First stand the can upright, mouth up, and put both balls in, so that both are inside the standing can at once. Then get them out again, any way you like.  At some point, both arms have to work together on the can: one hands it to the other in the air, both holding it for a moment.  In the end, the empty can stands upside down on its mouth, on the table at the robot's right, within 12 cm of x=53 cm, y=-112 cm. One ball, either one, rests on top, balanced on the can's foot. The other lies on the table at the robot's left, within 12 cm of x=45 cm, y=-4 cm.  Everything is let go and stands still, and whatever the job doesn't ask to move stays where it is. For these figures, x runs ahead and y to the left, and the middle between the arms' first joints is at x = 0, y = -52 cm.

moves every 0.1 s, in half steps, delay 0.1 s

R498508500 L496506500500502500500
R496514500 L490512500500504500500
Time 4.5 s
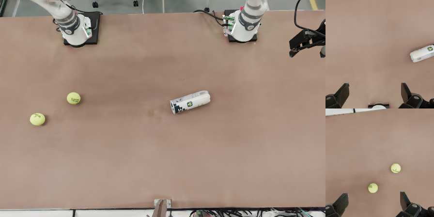C570 R358633323495600492400495508085e359590446 L610636343503600504400503502085e619588456

R488536502 L476528502500512500500
R482554500500498500500 L462544504500518498500
R472574502 L446560506500524498500
R466586508500496498500 L438570508502530498500
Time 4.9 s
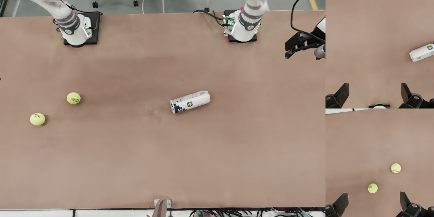C570 R357638323495600493400495508085e358590446 L607640343503600504400503506085e619588456

R462590512 L436574510502532496500
R464590516500494498500 L438574510500532496500
R466588520 L440574510500532496500
R470586522500494496500 L442574508500534496500
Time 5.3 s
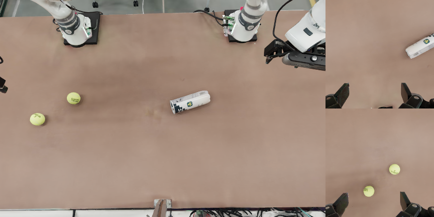C570 R352651322495600494400495507085e358590446 L598649343504600505402503518085e618588456

R470584522500496496500 L444574508500534496500
R470582522500496496500 L444574506500534494500
R472582520498496496500 L446574506500534494500
R472584518498494496500 L446574504500534494500
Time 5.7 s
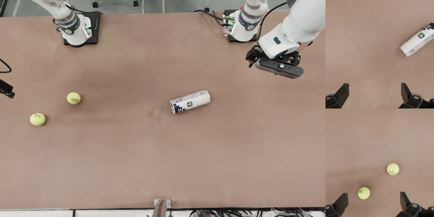C570 R347666323495600496400495506085e357590446 L587662345505600506406503534085e616589456

R474586516498494494500 L446574504500534494500
R472586514498494494500 L446574502500534494500
R472588510500496494500 L446574502500534494500
R474590506500496494500 L446574502500534494500
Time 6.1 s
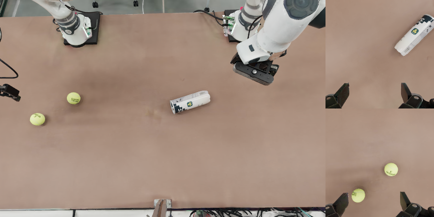C570 R343678325495600497400495504085e356590446 L579671346507600506411503546085e615589453

R474592504500496494500 L446574502500534494500
R474592502500496494500 L446572502500536494500
R474592502500496494500 L444572502502536494500
R472592500500496494500 L444572500502536494500
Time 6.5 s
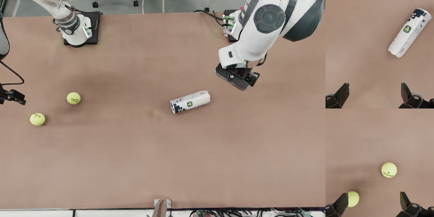C570 R338694326495600498400496502085e355591442 L568684347509599506420504560085e613591448

R472592500500496494500 L442572500502534494500
R472592500500496494500 L442574498502534494500
R472592500500496494500 L440574498502534496500
R472592500498496494500 L440572498502534496500
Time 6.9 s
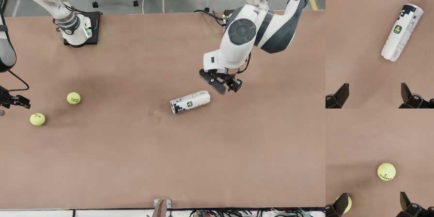C570 R334706327496600499400496501085e354593437 L560694348512599507429503571085e610592443

R472590500498496494500 L440570496502534496500
R472590500498496494500 L438568494502534496500
R472590502500498494500 L436568492502536496500
R472590500500498494500 L434568490502536498500
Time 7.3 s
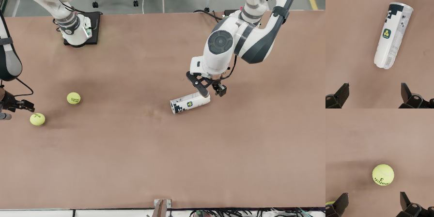C570 R329720327497600500400497499085e352596431 L551705350514599507440502580085e607596436

R476576500 L434566490502534498500
R480560498 L440560488502530498500
R486540496 L450548488502526498500
R492520496 L458538486502522498500
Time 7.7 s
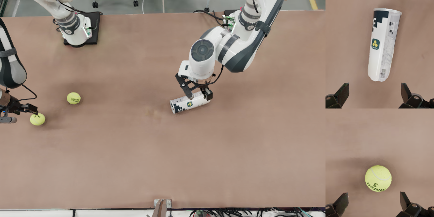C570 R325734328498600501400499499085e350600424 L542717351516598507454501589085e603601429

R496508494 L464528486500520498500
R498500494 L470522486500518498500
R498498494 L474516486498516498500
R498500496 L476514488498514500500
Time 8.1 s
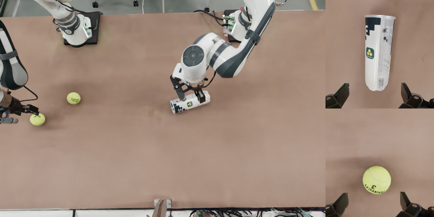C570 R325736328499600501400499499085e349601422 L537722351517598508461499592085e600604424

R498500496 L482508488498512500500
R496500498 L482508488498510500500
L484508488498512498500
L482510488498512498500
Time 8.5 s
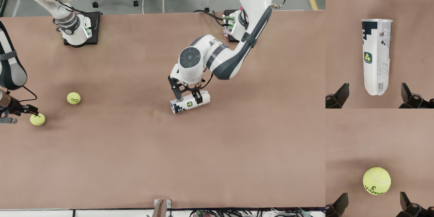C570 R324736327500600500400500498085e349601422 L535724351517598508463499593085e599605423

L482510490498512498500
L486506490498510500500
L488502488498508500500
L492500488498506500500
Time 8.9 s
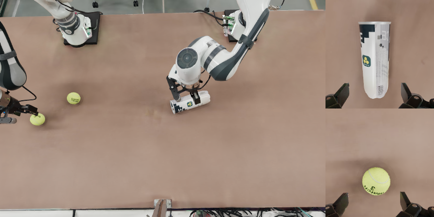C570 R324736327500600500400500498085e349601422 L534726351518598508466499594085e598606422

L494498488498506498500
L494498488498506498500
L494498488498506498500
L494498492
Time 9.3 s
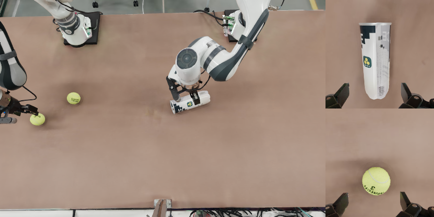C570 R324736328500600500400500498085e349601422 L533726350518598507467499594085e598607421

L496498496
hold
hold
L504498502
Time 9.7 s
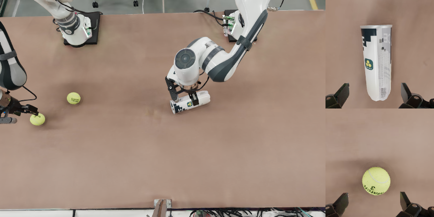C570 R324736328500600500400500498085e349601422 L532726349518598506468500595085e597607421

L504498502
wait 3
R502506498 L500506502
R502514496 L500514502
R502534494 L498536502
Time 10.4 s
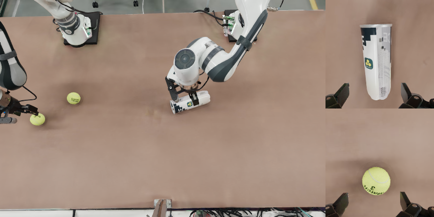C570 R324736328500600500400500498085e349601422 L532726349518598506468500595085e597608421

R504554492 L496558502
R504578492 L496582504
R504594492 L498598504
R502588492 L504602504498494502500
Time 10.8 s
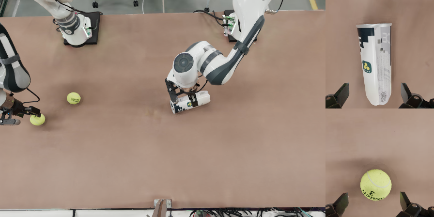C570 R324743327500600499400500499085e349604418 L532732350519598507470499595085e596610418

R502574494 L510594506496494502500
R500552492 L512576504496494502500
R500528488 L512558504496494502500
R500512486 L510544504496494500500
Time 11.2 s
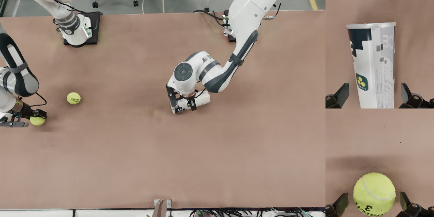C570 R324754328499600500400500499085e348608413 L533746350519598508470498595085e595615413

R500504484 L510534504494496500500
R500502484 L508530504494496500500
R500504484 L506526506494496502500
R500504486 L506522506496494502500
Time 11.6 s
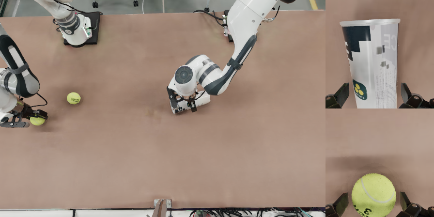C570 R324755328499600500400499499085e348609412 L534750350519598508470498595085e594617412

R500504486 L508522504496494502500
R500504486 L508522504496494500500
R500504486 L508524504494494500500
R500504488 L506520504494496500500
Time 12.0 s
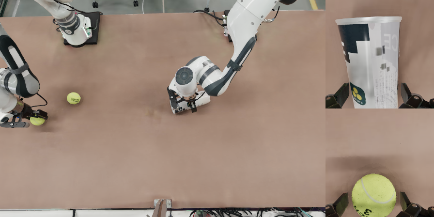C570 R325755328500600500400500498085e348609412 L534753351519598508470498595085e594618411

R500504492 L504516504496496502500
R500502496 L504510504496496502500
L506506504496494502500
L506504502496494502500
